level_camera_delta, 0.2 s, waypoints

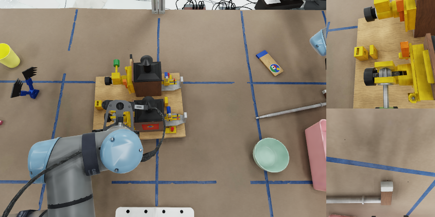R 680 709 387, 14 75 -64, 98 -2 20, 41. L -150 661 163, -26 90 34, 96 26 4, 22. Camera 796, 1 94 35, 100 -1 0

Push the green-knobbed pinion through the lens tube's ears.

R500500500500500500501 L500501500500500500478
